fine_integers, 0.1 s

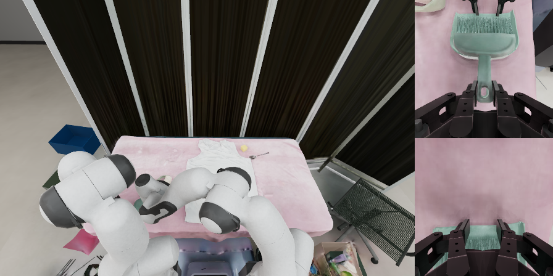R 299 317 20, 0 -1 -100, -100 -5 0, 40. L 286 503 73, 5 -44 -90, -99 -10 0, 20. Camera -129 33 1085, 69 1 -73, 3 -100 1
29928,31664,1998,22727,-21528,154,3957,28618,50323,7272,20764,-18707,4871,1972

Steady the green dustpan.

29918,31644,1077,22867,-21630,84,3947,28488,50259,7156,20760,-18725,4836,7
